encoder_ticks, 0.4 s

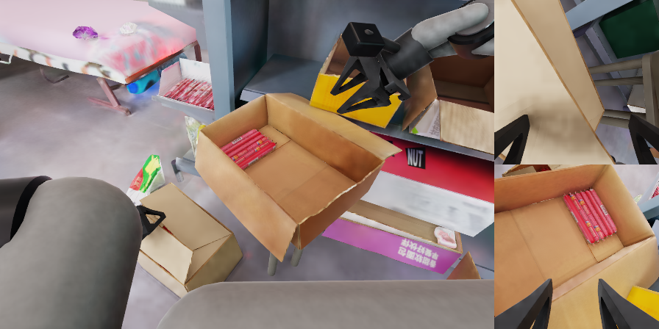R joints -62 82 -49 -129 32 11 -55, 452 -113 664, 19 60 -77, 93 13 33, 39. L joints -3 101 -48 -122 114 -5 -20, 378 297 357, 65 -46 -60, 17 -69 71, 86. Torso joints 164. Base. Camera 64 58 901, 69 0 -72, -1 -100 0
1338,2983,1490,575,2408,2172,1423,39,2010,3195,1503,660,3344,1995,1823,86,164,0,0,2048

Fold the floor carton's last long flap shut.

1338,2983,1490,575,2408,2172,1423,40,2012,3094,1562,687,3260,2061,1956,86,164,0,0,2048
